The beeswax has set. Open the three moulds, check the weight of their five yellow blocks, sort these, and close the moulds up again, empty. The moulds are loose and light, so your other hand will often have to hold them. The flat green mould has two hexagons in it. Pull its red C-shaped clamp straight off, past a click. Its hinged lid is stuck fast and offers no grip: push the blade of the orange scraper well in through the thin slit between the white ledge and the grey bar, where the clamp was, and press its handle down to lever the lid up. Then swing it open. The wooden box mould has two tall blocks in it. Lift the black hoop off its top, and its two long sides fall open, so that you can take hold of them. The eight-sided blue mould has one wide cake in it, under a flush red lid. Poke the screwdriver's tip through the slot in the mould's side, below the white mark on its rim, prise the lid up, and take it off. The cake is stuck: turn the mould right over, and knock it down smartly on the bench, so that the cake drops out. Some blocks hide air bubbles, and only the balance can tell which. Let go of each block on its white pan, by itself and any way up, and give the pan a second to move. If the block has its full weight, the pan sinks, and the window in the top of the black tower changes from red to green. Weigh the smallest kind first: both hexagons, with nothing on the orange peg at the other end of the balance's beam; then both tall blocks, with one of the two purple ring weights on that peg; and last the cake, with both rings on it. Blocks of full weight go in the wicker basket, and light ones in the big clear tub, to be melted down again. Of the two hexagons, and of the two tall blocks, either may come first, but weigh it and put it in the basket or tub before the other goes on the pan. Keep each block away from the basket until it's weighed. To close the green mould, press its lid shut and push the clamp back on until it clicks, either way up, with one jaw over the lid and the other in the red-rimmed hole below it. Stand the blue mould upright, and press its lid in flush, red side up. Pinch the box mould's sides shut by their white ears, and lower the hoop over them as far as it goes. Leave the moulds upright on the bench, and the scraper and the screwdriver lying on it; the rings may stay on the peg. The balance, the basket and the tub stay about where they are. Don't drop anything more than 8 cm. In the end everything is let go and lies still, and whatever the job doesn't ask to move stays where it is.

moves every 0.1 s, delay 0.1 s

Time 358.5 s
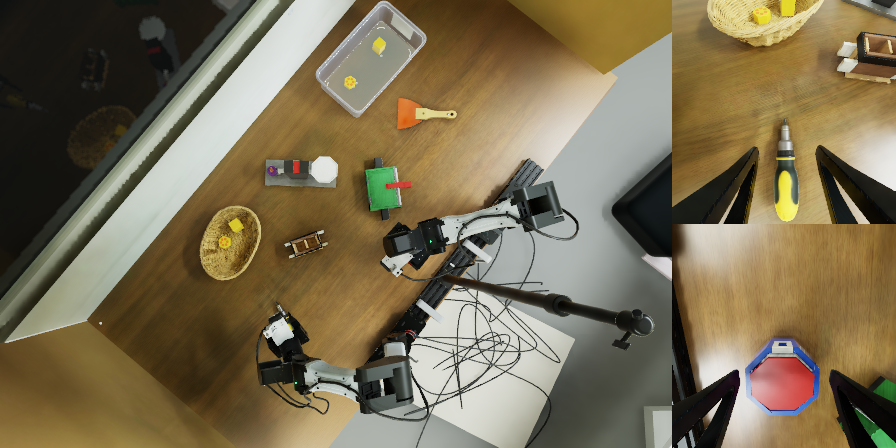C587 R552839242482596480425500566084 L464839193468575558586498550054

R502501501 L498481499501500503500
L497483499501500504500
L497485500501501504500
L498488501501501504500
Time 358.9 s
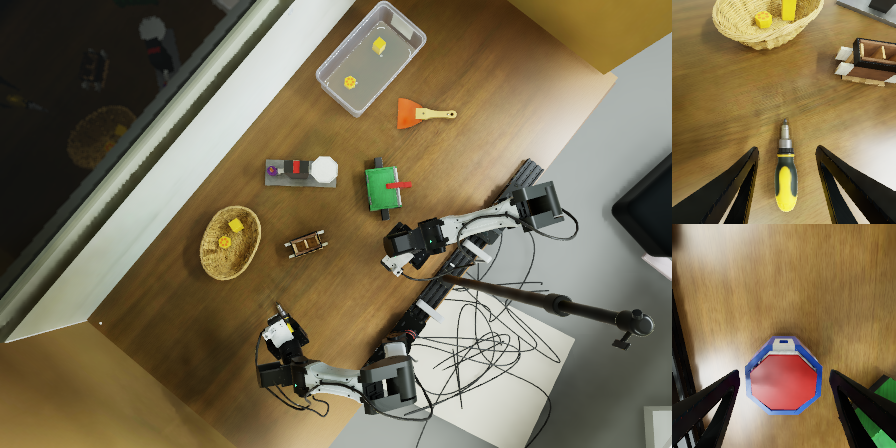C587 R552840243483596480425500567084 L464836192468575558586497551054

L498489501501501504500
L498489502501500504500
L498489502501500504500
L498491502501500503500
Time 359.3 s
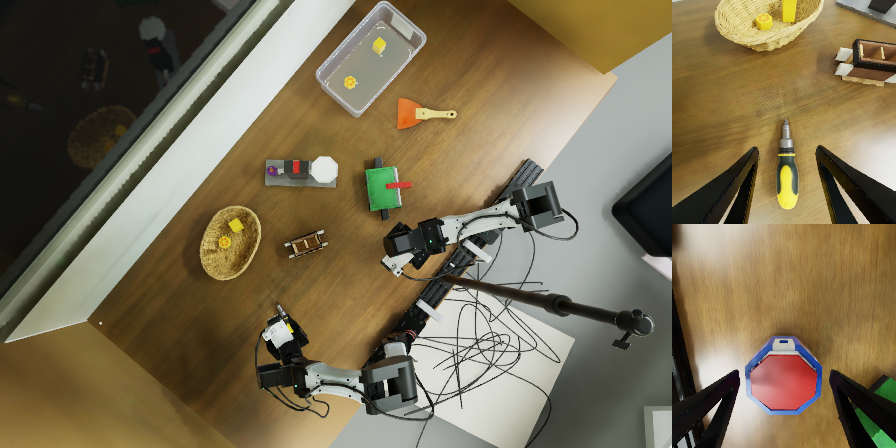C587 R552840243483596480425500567084 L464835192468575558586498551054

L499496502
hold
R500500500500500500460
R500500500500500500460
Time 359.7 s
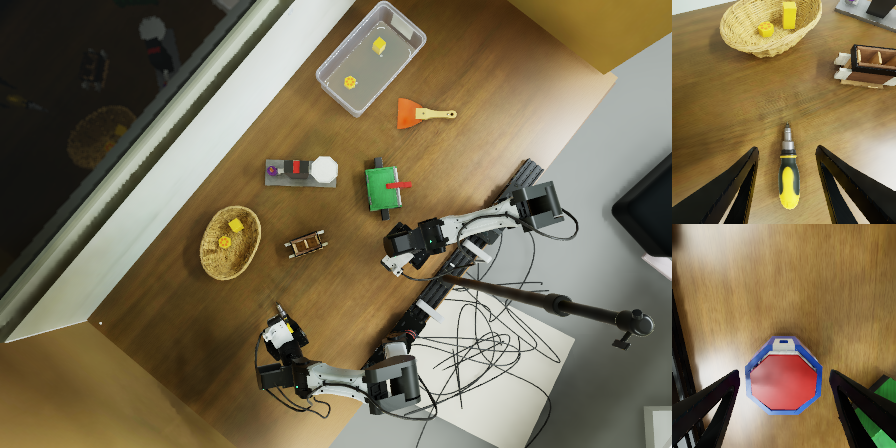C587 R552840242483596480425500567073 L463833192466574558586500550054

R500500500500500500460
R500500500500500500460
R500500500500500500460
R500500500500500500460
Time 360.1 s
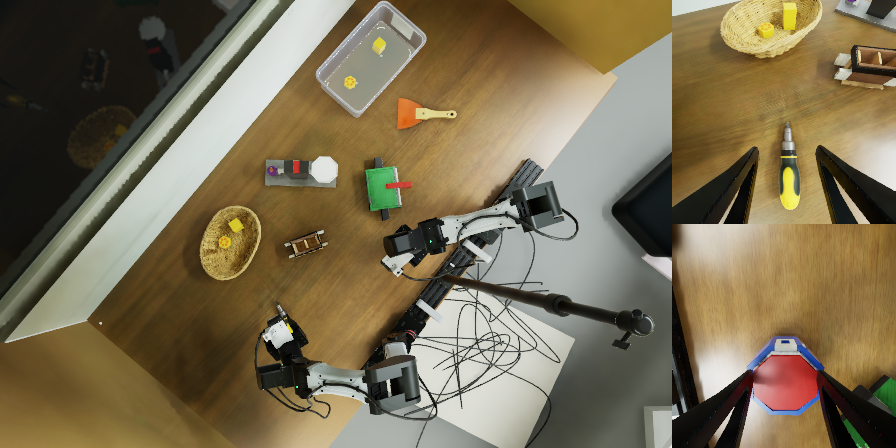C587 R552840242483596480425500567060 L463833192466574558586500550054

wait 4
R497488499499500504490
R495475499498500509490
R493468498497500511490
R491463498497500513490
R485456502499502507490
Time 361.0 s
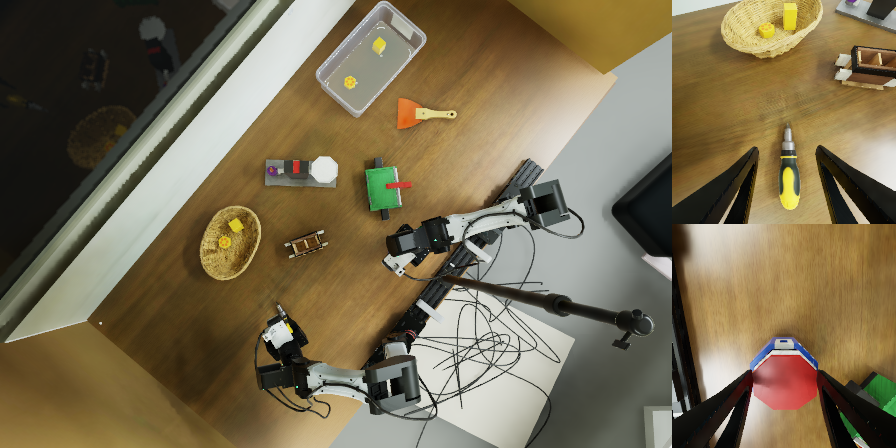C587 R552837243479596479425498567060 L463833192466574558586500551054

R479450506501503501490
R459454505501504501490
R446468505502504501490
R451485507503503498490
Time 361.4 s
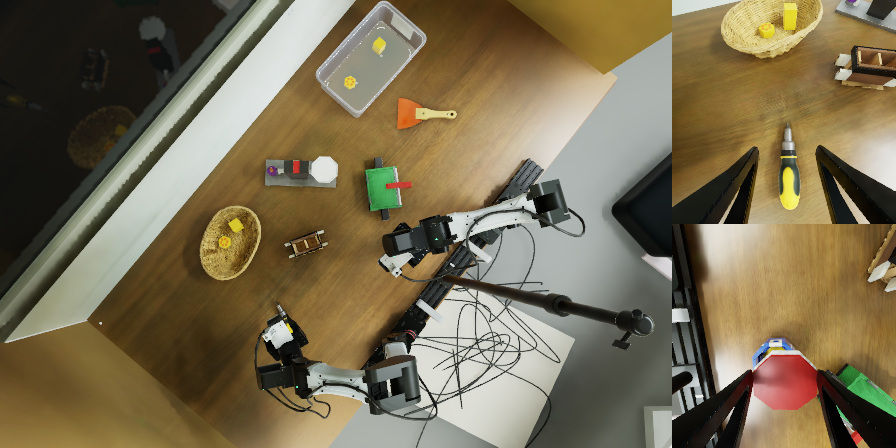C587 R546823243479596481427498568060 L463833192466574558586500551054

R452492506504502497490
R449490506504502498490
R450491505504502499490
R454502506504501499490
